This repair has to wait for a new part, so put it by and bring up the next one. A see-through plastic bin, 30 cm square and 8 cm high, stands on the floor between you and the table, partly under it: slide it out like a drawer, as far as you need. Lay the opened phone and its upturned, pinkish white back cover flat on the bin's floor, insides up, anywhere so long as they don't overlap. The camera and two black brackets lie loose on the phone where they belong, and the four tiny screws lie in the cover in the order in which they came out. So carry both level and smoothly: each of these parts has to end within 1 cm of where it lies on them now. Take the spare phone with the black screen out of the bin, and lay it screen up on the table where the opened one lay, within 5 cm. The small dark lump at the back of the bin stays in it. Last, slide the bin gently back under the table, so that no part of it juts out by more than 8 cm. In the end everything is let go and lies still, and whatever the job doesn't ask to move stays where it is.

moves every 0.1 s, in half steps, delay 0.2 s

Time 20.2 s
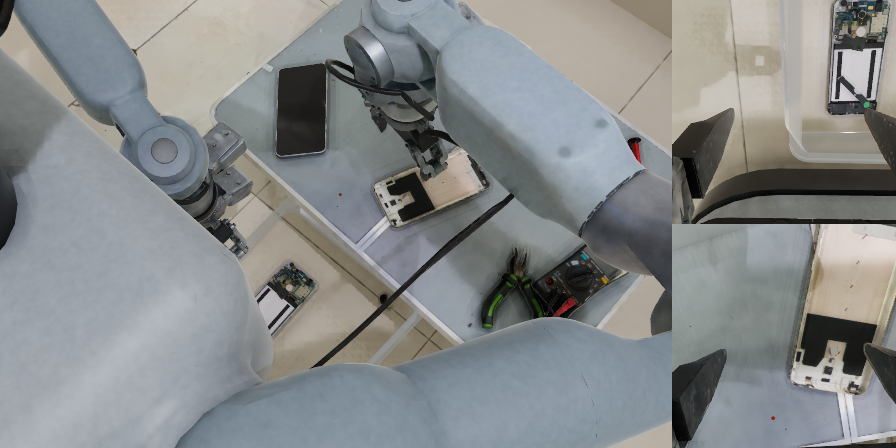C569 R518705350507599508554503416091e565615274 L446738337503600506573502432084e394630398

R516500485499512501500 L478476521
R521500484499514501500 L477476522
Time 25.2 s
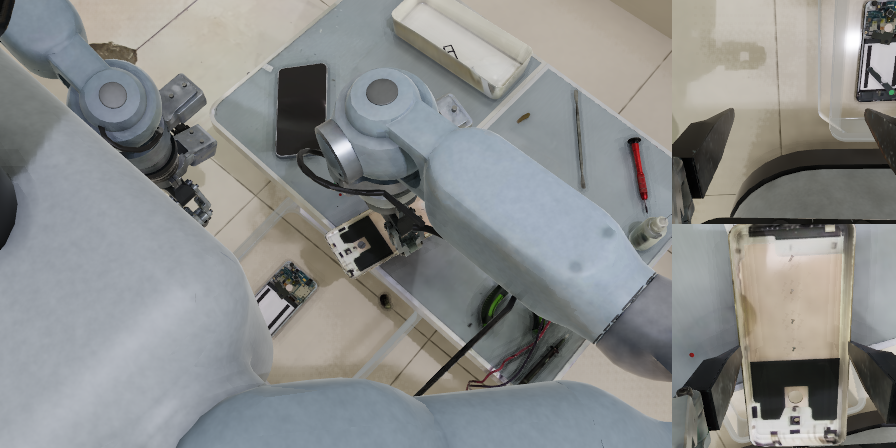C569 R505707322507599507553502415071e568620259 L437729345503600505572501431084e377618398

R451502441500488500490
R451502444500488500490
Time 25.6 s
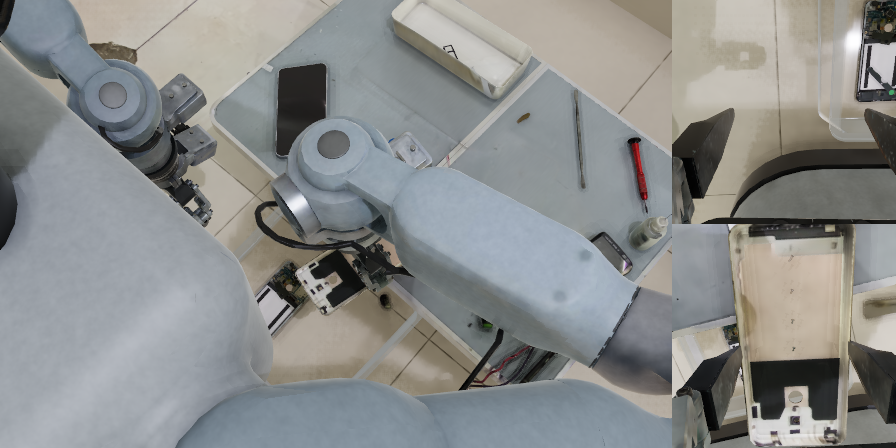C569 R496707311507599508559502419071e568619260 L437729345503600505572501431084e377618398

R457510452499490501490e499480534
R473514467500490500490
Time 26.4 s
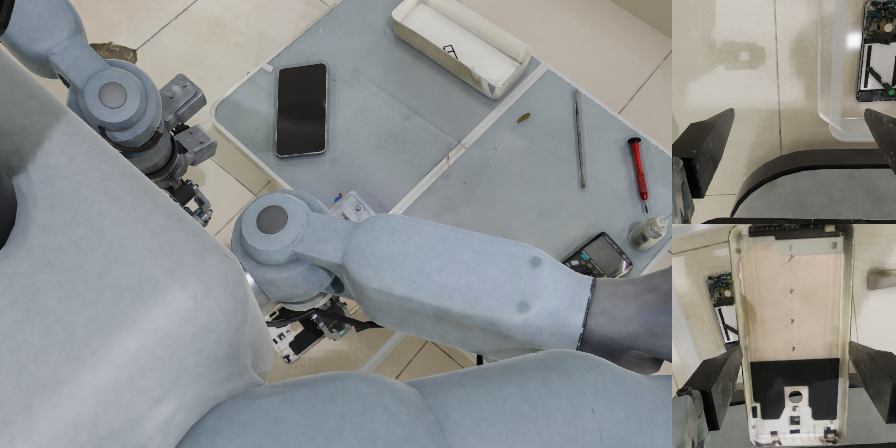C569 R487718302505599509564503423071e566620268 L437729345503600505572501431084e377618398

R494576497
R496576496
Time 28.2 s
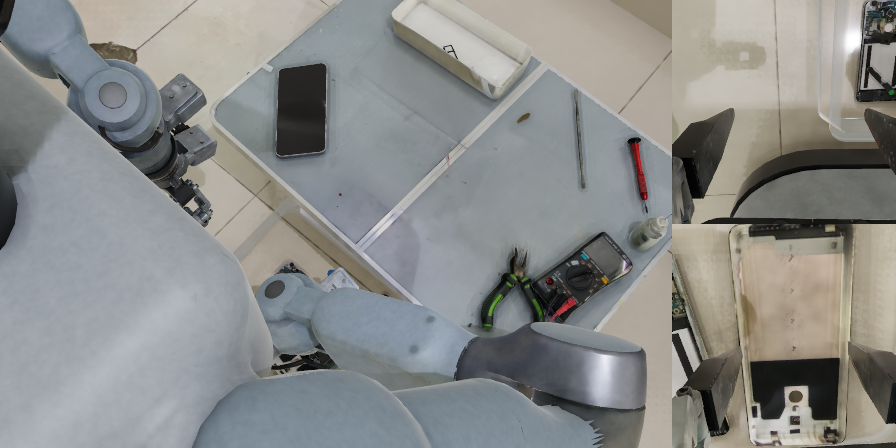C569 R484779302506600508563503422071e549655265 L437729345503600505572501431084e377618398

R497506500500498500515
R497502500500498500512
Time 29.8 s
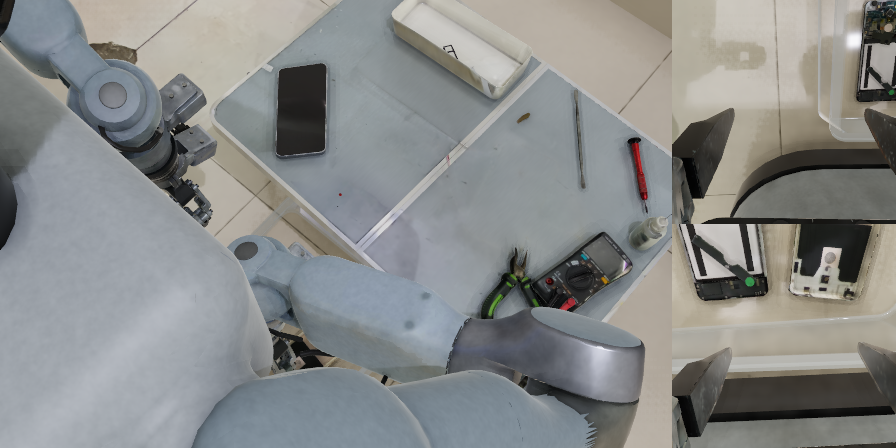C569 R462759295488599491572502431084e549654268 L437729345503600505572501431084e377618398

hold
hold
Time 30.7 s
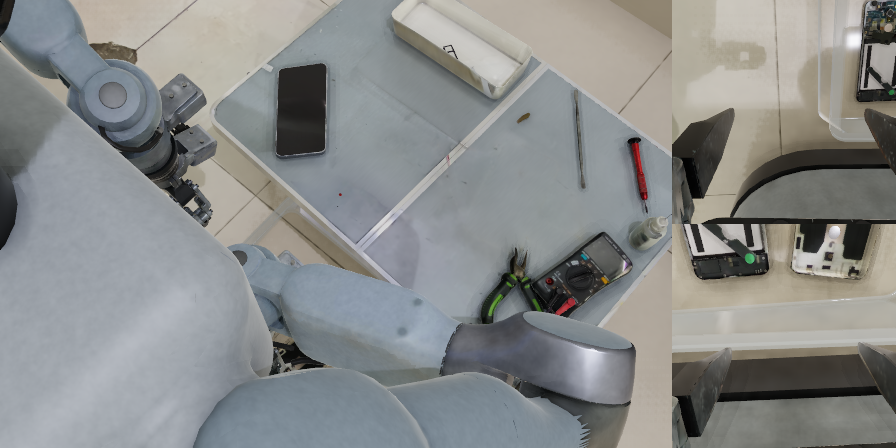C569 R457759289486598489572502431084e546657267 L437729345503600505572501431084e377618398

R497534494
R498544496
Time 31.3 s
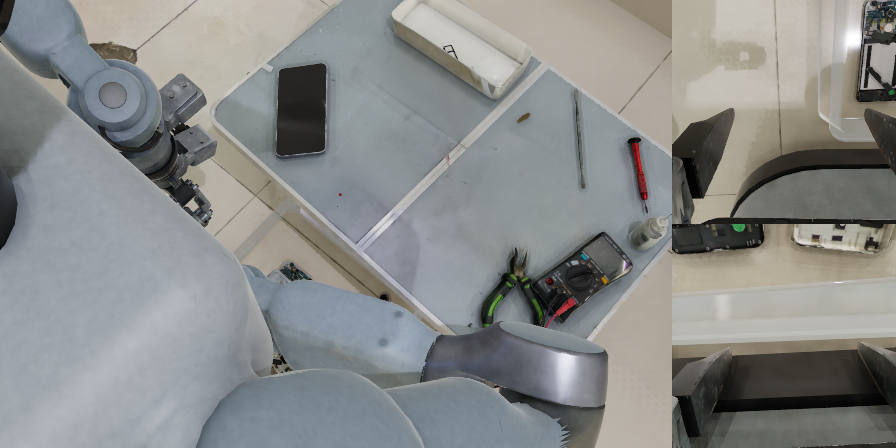C569 R455767288487598489572502431084e543660266 L437729345503600505572501431084e377618398

R530500530510500493500e504498493
R535502535512500490500e504498493
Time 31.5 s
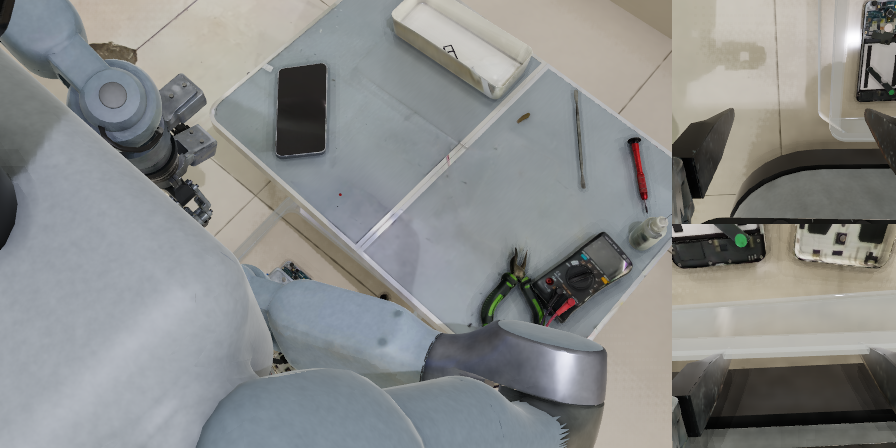C569 R458767290489599492573502431084e544660267 L437729345503600505572501431084e377618398

R538502538514502488500
R540500539514500485500
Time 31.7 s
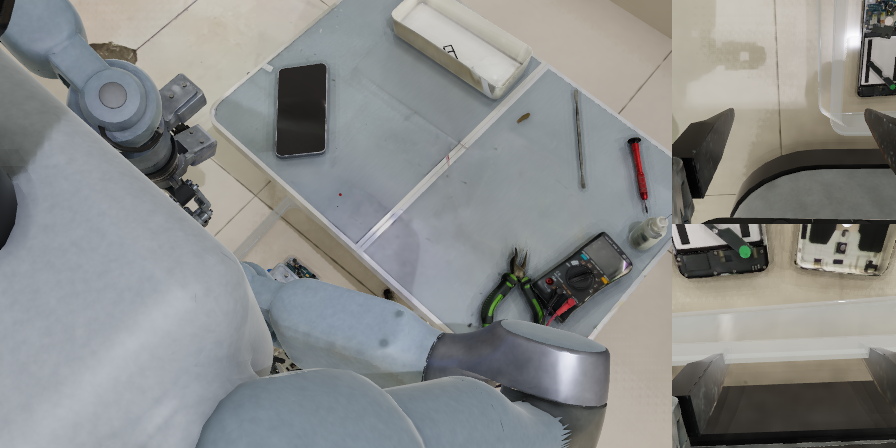C569 R461768294493600496573503431084e544660266 L437729345503600505572501431084e377618398

R549500548518500481500
R552500556520500481500
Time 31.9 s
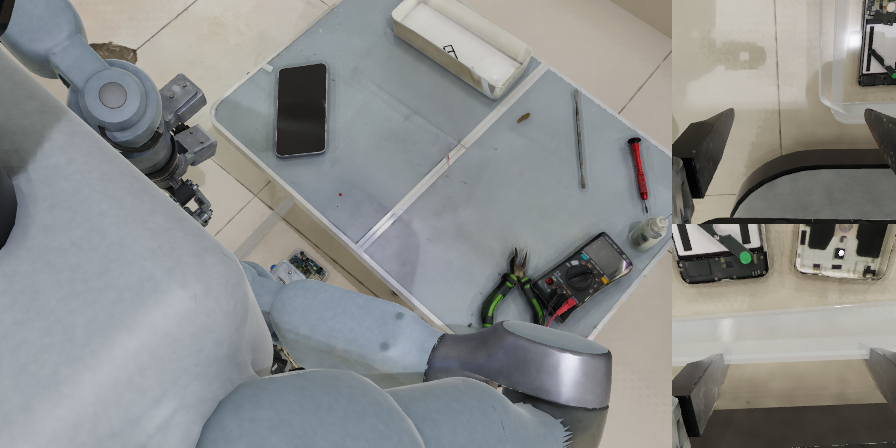C569 R464768297497600500573502431084e544660267 L437729345503600505572501431084e377618398

R538500538515500487500
R541500538515500487500e500500500
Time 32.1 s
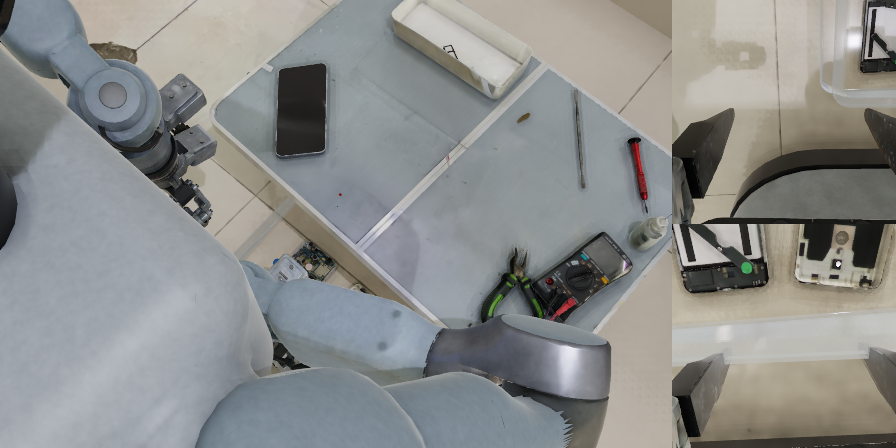C569 R469768303504600508573503431084e544659269 L437729345503600505572501431084e377618398

R550500546518500481500
R541502538514502485500
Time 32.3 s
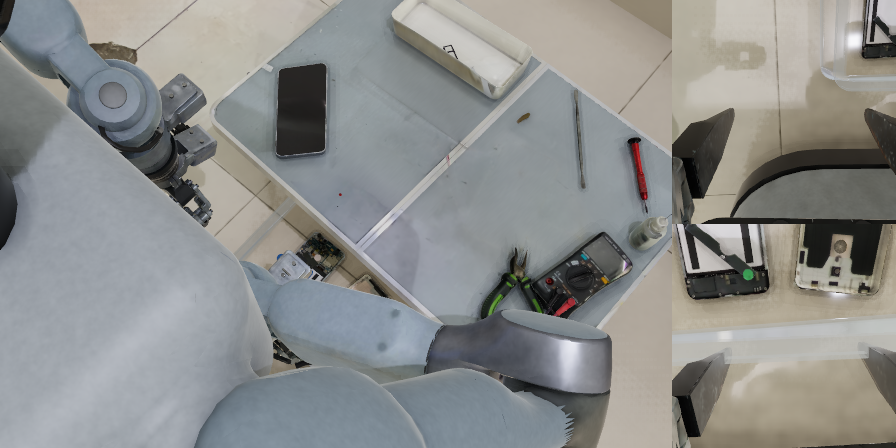C569 R472768306508599513573503432084e544659269 L437729345503600505572501431084e377618398

R538502538515500487500
R550500549519500482500
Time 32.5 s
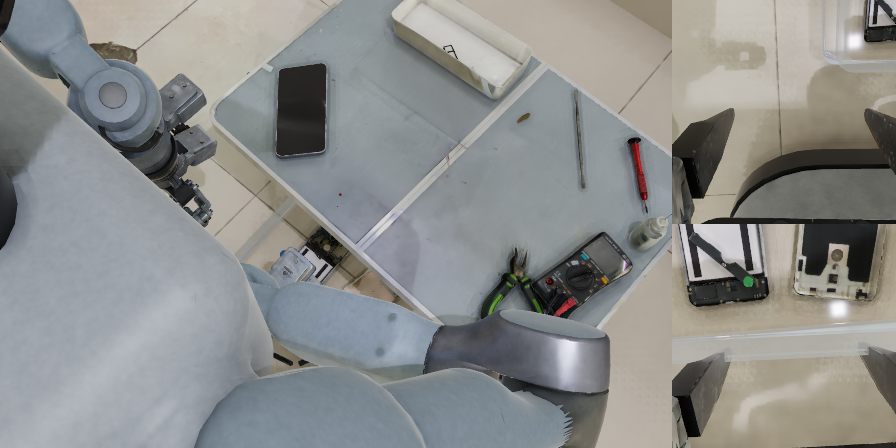C569 R476769310513598518573502431084e544659269 L437729345503600505572501431084e377618398

R543500539514502485500
R529500527508502491500e495508487
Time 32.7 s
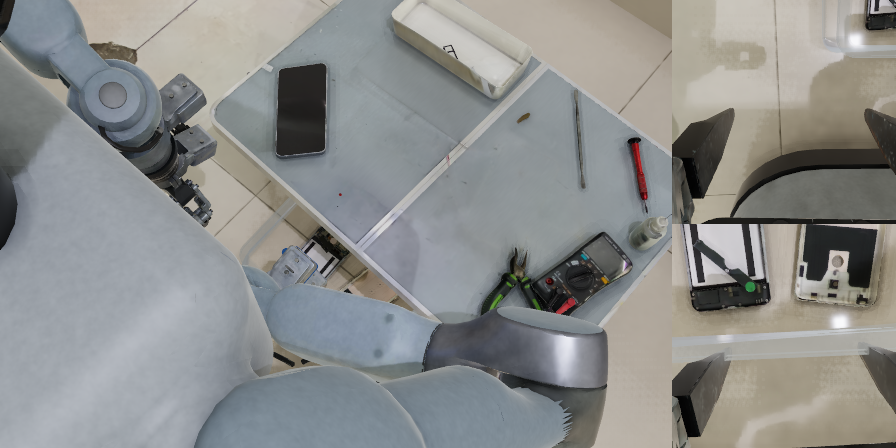C569 R481769315520595525573503432084e544659271 L437729345503600505572501431084e377618398

R524500522508500491500e495512482
R510496504503500497500
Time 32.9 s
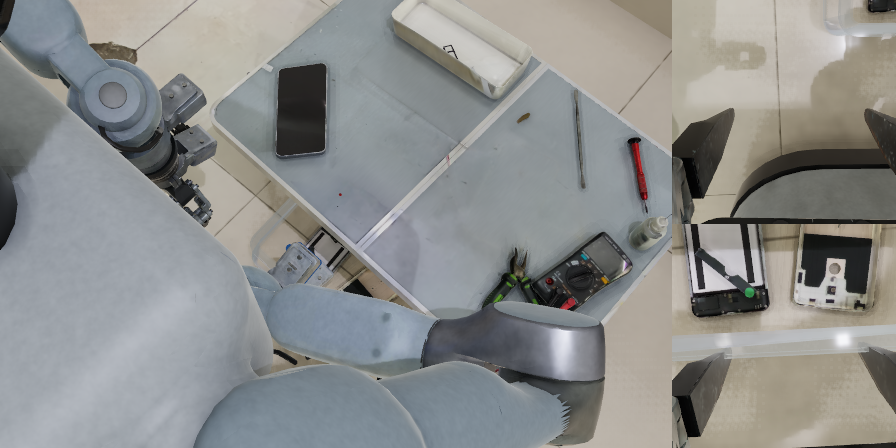C569 R483769318522594527573503432084e543659270 L437729345503600505572501431084e377618398

R495488490496500504500
R479472478489500509500
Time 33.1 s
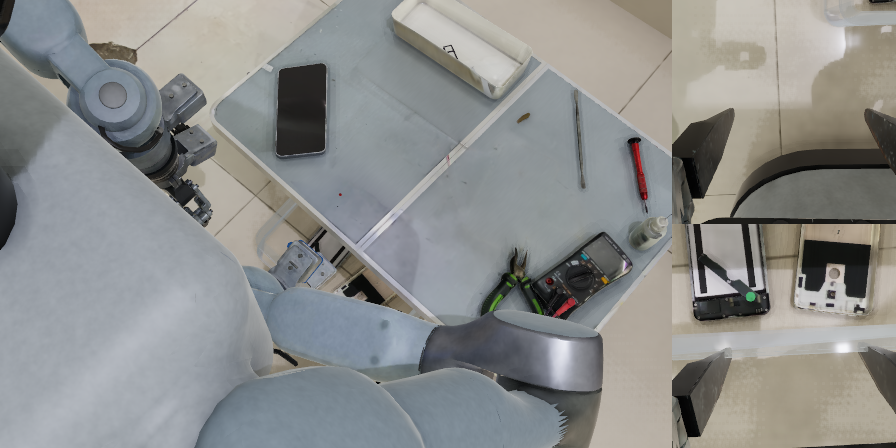C569 R485769318524593529573502432084e543660269 L437729345503600505572501431084e377618398

R471460473486500512500
R466456472488500513500
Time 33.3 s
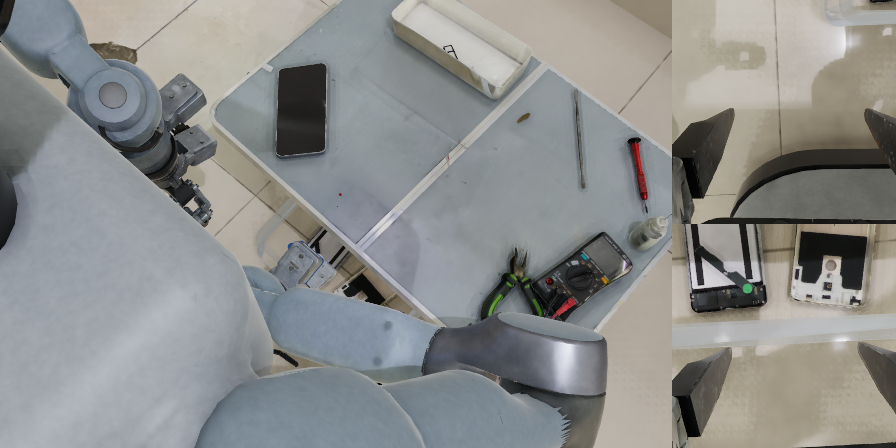C569 R483767316521595525573501431084e544659268 L437729345503600505572501431084e377618398

R472458474489500515500
R482474487495500509500
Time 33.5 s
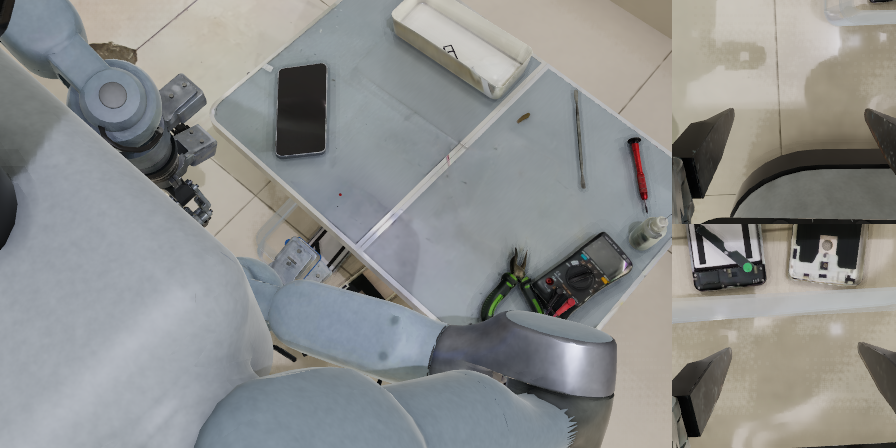C569 R479761311515597518573502431084e546657267 L437729345503600505572501431084e377618398

R497488500
hold
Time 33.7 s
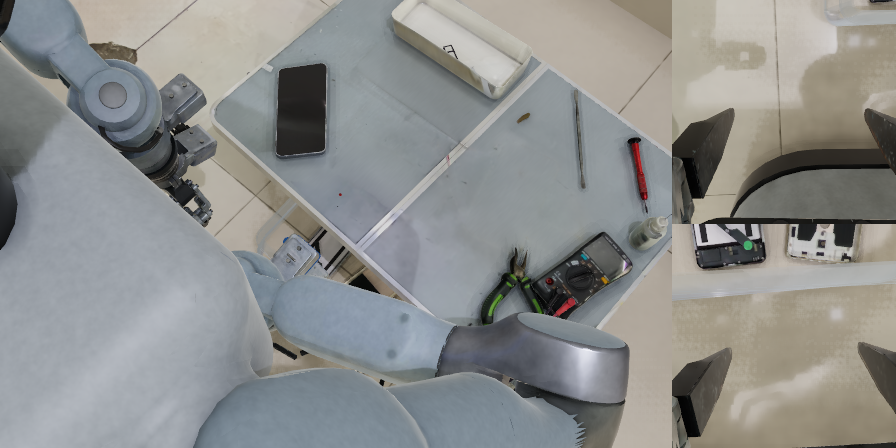C569 R477759310513598517573502431084e547656267 L437729345503600505572501431084e377618398

hold
R503500503
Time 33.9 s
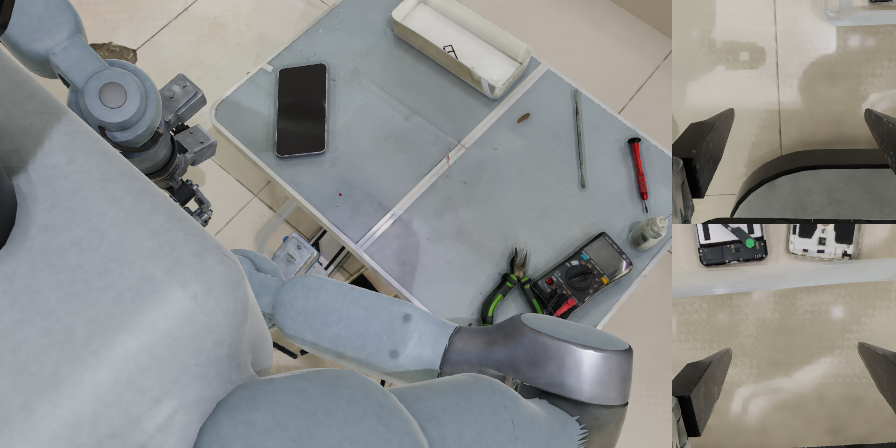C569 R477759310513598517573502431084e547656267 L437729345503600505572501431084e377618398

R503500503
hold
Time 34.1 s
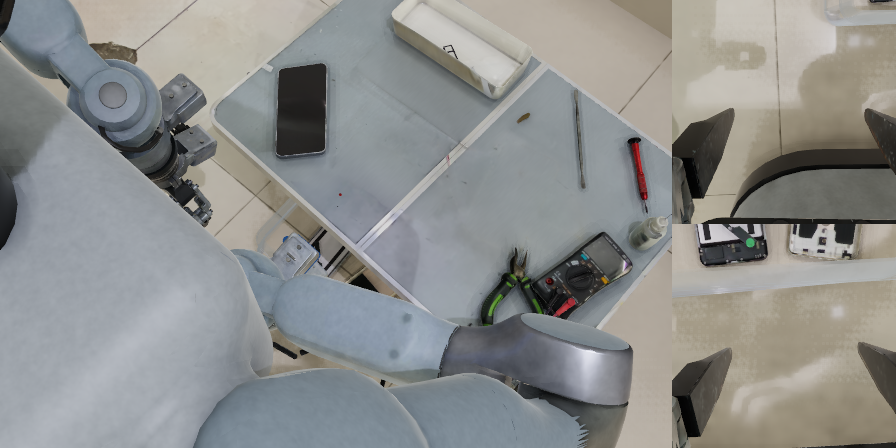C569 R477759310513598517573503431084e547656267 L437729345503600505572501431084e377618398

hold
hold
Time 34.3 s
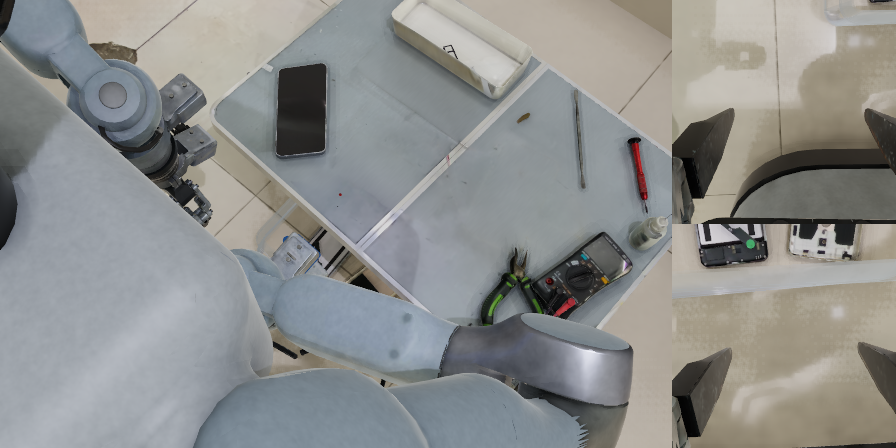C569 R477759310513598517573503431084e547656267 L437729345503600505572501431084e377618398

hold
hold
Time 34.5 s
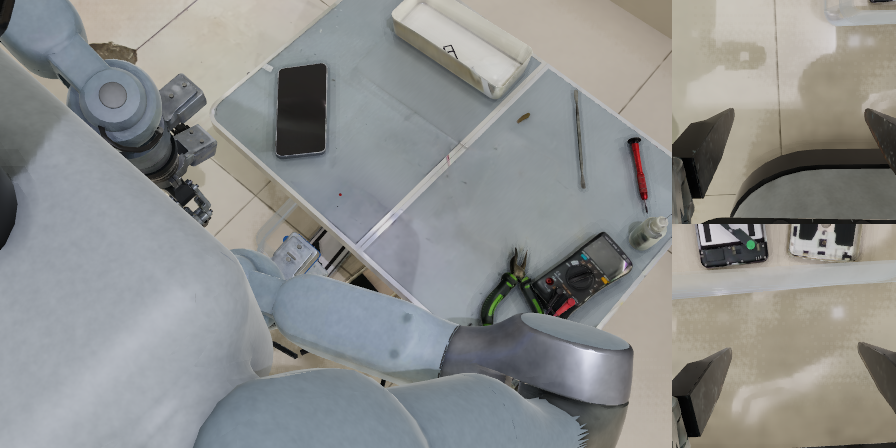C569 R477759311513598517573503431084e547656267 L437729345503600505572501431084e377618398

hold
hold
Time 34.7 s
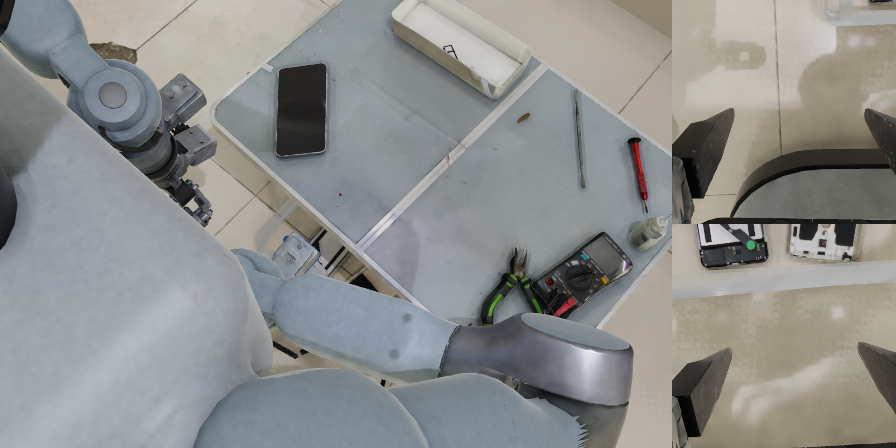C569 R477759311513598517573503431084e547656267 L437729345503600505572501431084e377618398

hold
hold
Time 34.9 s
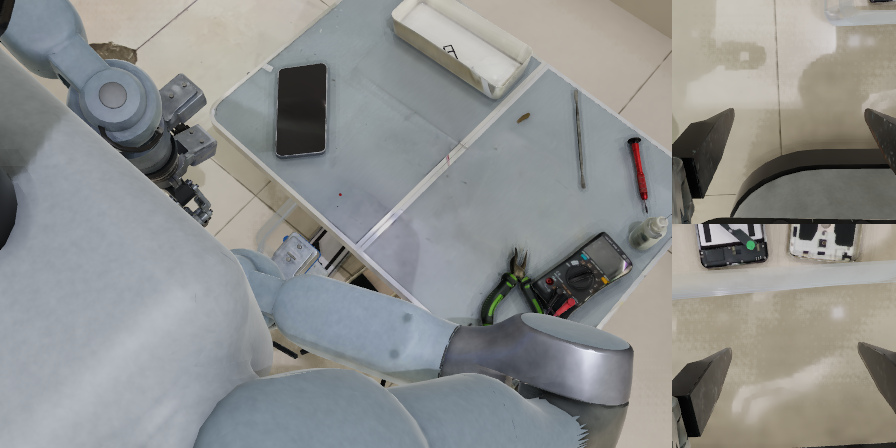C569 R477759311513598517573503431084e547656267 L437729345503600505572501431084e377618398

hold
hold
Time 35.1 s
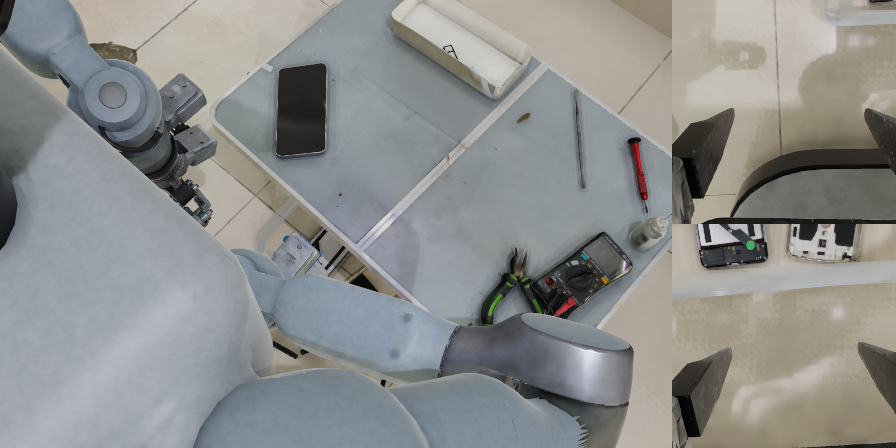C569 R477759311513598517573503431084e547656267 L437729345503600505572501431084e377618398

done
